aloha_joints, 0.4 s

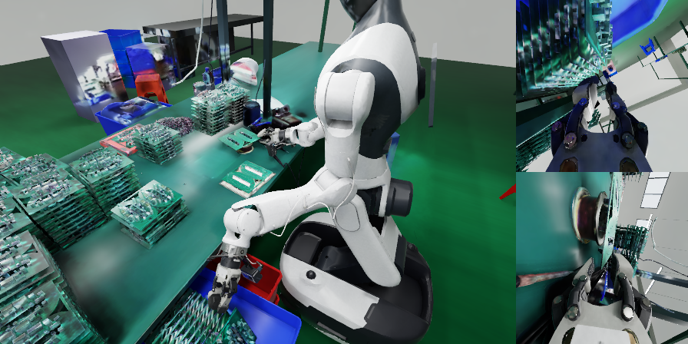R joints -74 -54 32 -101 -145 4 42, 445 -100 58, 94 21 -26, 25 6 97, 31. L joints 89 -97 -139 -93 -64 -27 53, 128 658 -14, -18 75 -63, -87 18 46, 11. Camera -118 861 703, 40 -67 -62, -86 -51 0
[1.554, -1.690, -2.425, -1.620, -1.118, -0.470, 0.934, 0.09, -1.294, -0.946, 0.554, -1.760, -2.539, 0.063, 0.732, 0.26]

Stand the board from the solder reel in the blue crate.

[1.554, -1.690, -2.425, -1.620, -1.118, -0.470, 0.934, 0.08, -1.280, -0.952, 0.560, -1.758, -2.524, 0.044, 0.727, 0.00]
